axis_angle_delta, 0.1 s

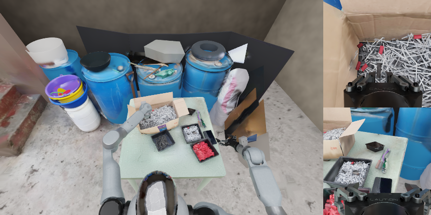R 541 -444 192, 76 30 -58, 39 -92 3, 101. L 752 190 77, 35 14 -93, 34 -94 -1, 22. Camera -58 -20 1184, 66 4 -75, 6 -100 0

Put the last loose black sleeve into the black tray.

left position: 0.0 0.1 -0.3; rotation: 0.29 0.95 0.11 0.2; gripper: 2.3
